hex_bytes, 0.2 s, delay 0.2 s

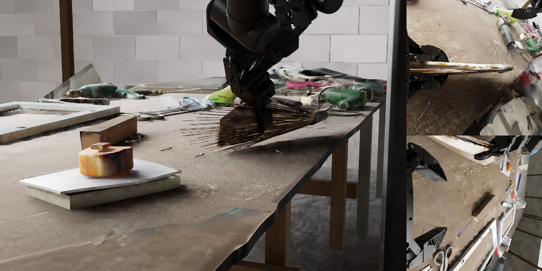R 117 68 1699, -67 57 -48, -67 -17 72, 101. L 124 192 1377, 16 70 70, 67 44 -60, 19. Camera 243, 0 16 99, 100 0 0

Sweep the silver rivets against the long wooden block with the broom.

8008008008008008000C37EB7E481D81880E828FFF
